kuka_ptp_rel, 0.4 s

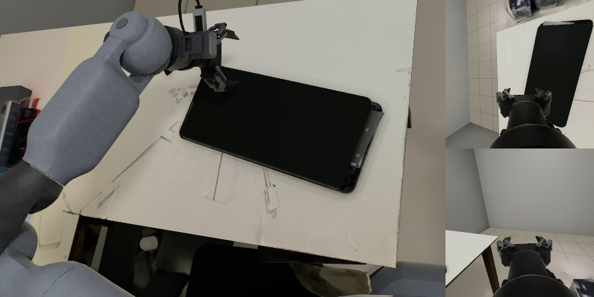R joints -75 78 29 116 12 -25 -7, 542 -201 133, 96 16 -23, 16 -99 0, 90. L joints 140 20 -96 -91 -11 13 53, 552 372 127, 34 -12 -93, -93 8 -35, 90. Camera 129 -18 884, 25 45 -85, 10 -89 -45

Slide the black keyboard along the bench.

L: PTP_REL {A1 1.91, A2 7.95, A3 1.90, A4 0.29, A5 3.77, A6 -1.70, A7 -3.05}
